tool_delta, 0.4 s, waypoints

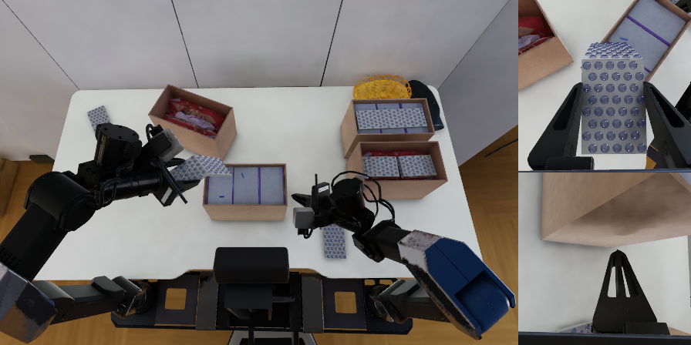R 83 778 254, -69 54 48, 3 -64 77, 0. L -158 603 251, 57 71 42, 61 -2 -79, 55. Camera 861, -1 92 38, 100 2 0

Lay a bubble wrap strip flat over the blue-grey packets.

R500500500 L546541562463499540489
